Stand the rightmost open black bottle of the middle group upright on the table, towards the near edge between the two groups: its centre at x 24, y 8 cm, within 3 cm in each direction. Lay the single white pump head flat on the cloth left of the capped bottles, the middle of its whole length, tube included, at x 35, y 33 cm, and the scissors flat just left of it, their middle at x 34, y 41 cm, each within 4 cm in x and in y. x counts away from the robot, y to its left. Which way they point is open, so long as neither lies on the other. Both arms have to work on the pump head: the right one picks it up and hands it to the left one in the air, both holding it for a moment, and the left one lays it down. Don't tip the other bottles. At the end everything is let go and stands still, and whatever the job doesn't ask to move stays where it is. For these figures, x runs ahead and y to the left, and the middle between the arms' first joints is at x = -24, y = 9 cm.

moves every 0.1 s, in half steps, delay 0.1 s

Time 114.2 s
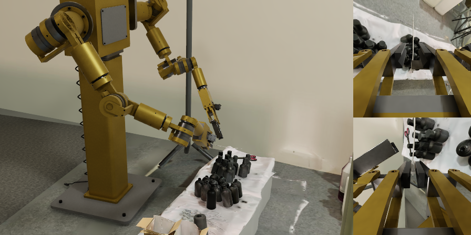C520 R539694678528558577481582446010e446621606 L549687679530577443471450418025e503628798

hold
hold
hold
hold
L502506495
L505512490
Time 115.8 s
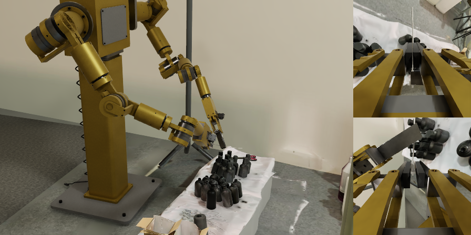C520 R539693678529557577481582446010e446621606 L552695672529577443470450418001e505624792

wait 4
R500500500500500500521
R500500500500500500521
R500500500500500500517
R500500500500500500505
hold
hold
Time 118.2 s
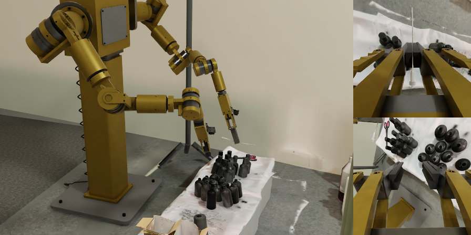C520 R533692649522585547515545412039e446616591 L577702702529592473475480405001e517613789

R491534422453472481500 L575540602528500501499
R491540427456474484500 L545562594521504494499
R490540431459474485500 L524580591517506488499
R492540450471482489500 L492608584509508484499
R493540469481488494500 L472620570501506478499
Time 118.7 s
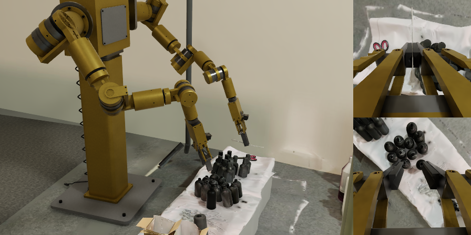C520 R532701631529594518539505408039e443616586 L588719725537592487470499405001e517613790

R493540486490494497500e484518510 L467618555499506485499
R497540497e486520516 L464610534499506492499
R494530502 L482574519500504494499
R494518502 L485552512
R498508501 L495526504
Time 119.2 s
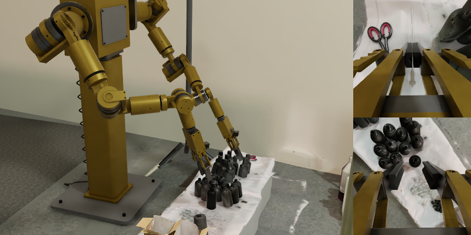C520 R531709629530594514542500409039e441619587 L583742733544588485467500406001e508625798

L496510499
L499504498
hold
hold
hold
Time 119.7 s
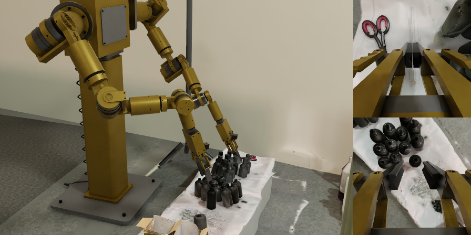C520 R531710629530594514542500409039e441619588 L582744733544588485467500406001e506625796

hold
R501500497 L500500500500500500514
R502500495 L500500500500500500514
R511510494500500500489 L500500500500500500511
R515518495500500500489
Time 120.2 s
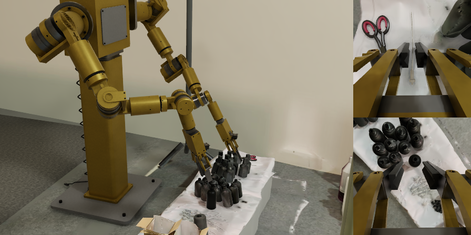C520 R531711628529595514543500410036e441619589 L582744733544588485467500406013e506625796

R513530502500500500492 L502486499501500502500
R515540507 L504472501502500506500
R512542509 L510450498502498510500
R512540510 L515436499504498511500
R507524508 L517428494502500510500
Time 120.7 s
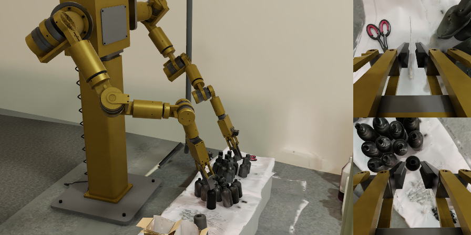C520 R535721628530594514543500410028e443619593 L582735733538592487466501406013e511622797

R502510506 L517428494502500510500
R503504501500500500472 L518434498503500509500
R500500500500500500472 L517436494502498510500
R500498500500500500484 L511458496500498506500
R500500500500500500490 L509478495
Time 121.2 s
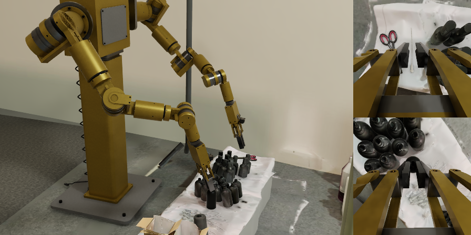C520 R536722629529595514543500410011e444619595 L586719731530595489466500406013e519615797

R502500499500500500490 L504492499
R500500500500500500490
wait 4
R500488500
R500476500
R502444499
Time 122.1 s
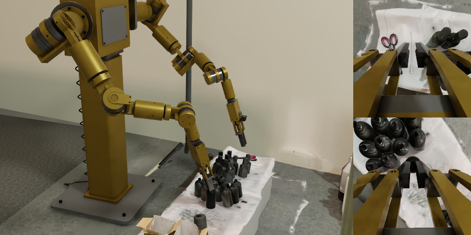C520 R536720629529595514543500410011e444619594 L586718731530595489466500406013e520614797

R501418497
R507406495
R508404497
R507414508
R505426519
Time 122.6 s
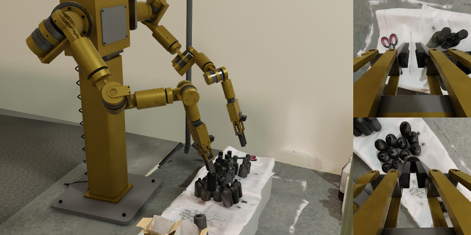C520 R536696630529595514542500409011e447614592 L586718731530595489466500406013e520614797

R503458563
R502484599
R498494628
R497498639
R496496642
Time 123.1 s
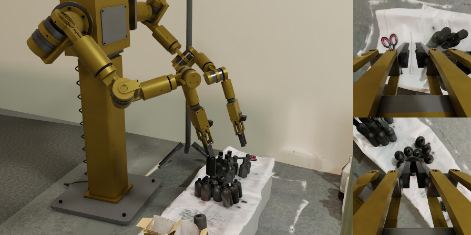C520 R536692654530595513542500409011e452613603 L586718731530595489466500406013e520614797

R494494642e514496610
R496502618e507494595
R493512598
R494538555
R496562525
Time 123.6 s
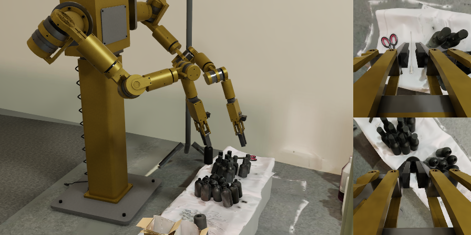C520 R536697680531594514542500409011e453612624 L586718731530595489466500406013e520614797

R496576506
R494580500
R494578502
R494578502
R494558502
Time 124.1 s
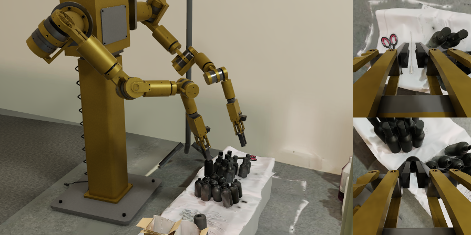C520 R536716680531594514543499410011e452614628 L586718731530595489466500406013e520614797

R492536503
R496516501
R498504501
hold
hold
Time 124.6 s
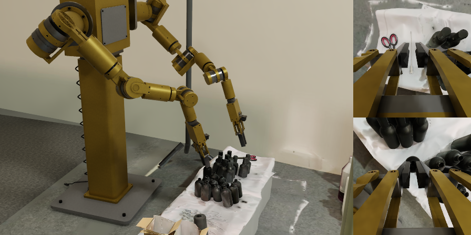C520 R535721680530594514543500410011e451614631 L586718731530595489466500406013e520614797

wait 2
R500502500
R498502501
R498502501
hold
R500504500
hold
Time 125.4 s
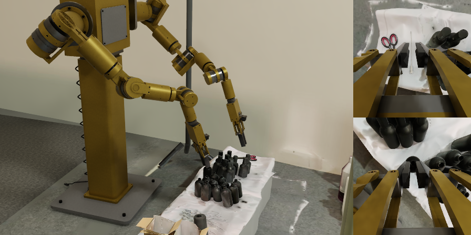C520 R535721680530594514543500410011e451614631 L586718731530595489466500406013e520614797

R500502500
R500504500
R498504501
hold
R500502500
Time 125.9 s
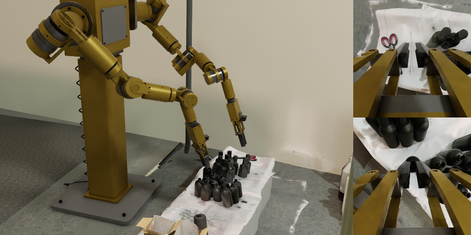C520 R535722680530594514543500410012e451613631 L586718731530595489466500406013e520614797

R500504500
R500504500
R500500500
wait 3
R500502500500500500521
R500500500500500500521
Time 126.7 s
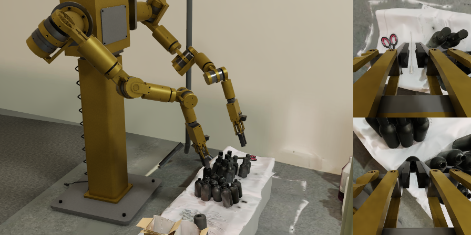C520 R535723680530594514543500410013e451613631 L586718731530595489466500406013e520614797

R500500500500500500518
R502500499500500500505
hold
hold
hold
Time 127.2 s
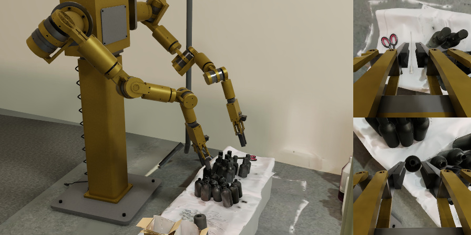C520 R534723680529595514543500410030e451614630 L586718731530595489466500406013e520614797

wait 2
R497490499
R493482498
R487458494
R482438485
R483430483
R484430485
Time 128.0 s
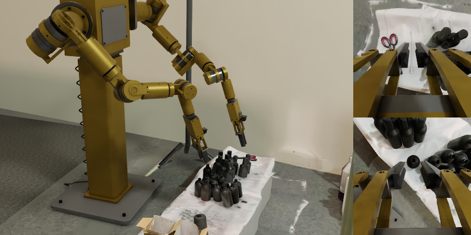C520 R530708678529595514543500410030e450617624 L586718731530595489466500406013e520614797

R490452489
R497474492
R498490494
R501496497
hold
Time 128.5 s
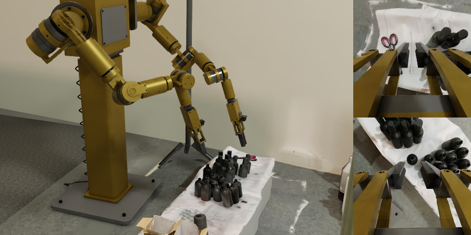C520 R529703677530594514543500410030e449618620 L586718731530595489466500406013e520614797

hold
hold
hold
hold
hold
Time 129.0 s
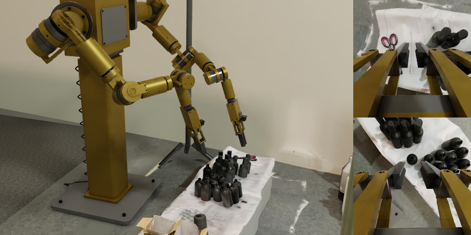C520 R529703677530594514543500410030e449618620 L586718731530595489466500406013e520614797

hold
hold
hold
hold
hold
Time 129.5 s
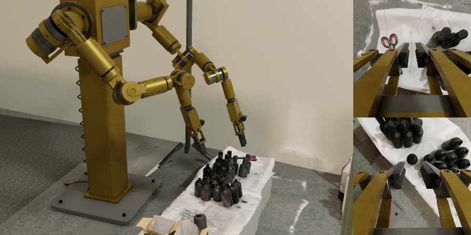C520 R529703677530594514543500410030e449618620 L586718731530595489466500406013e520614797

hold
hold
hold
hold
hold
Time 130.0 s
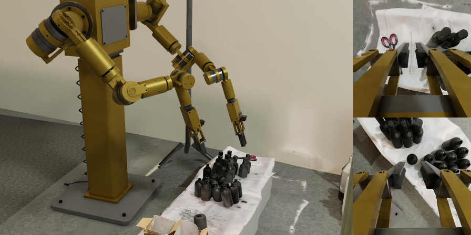C520 R529703677530594514543500410030e449618620 L586718731530595489466500406013e520614797

done
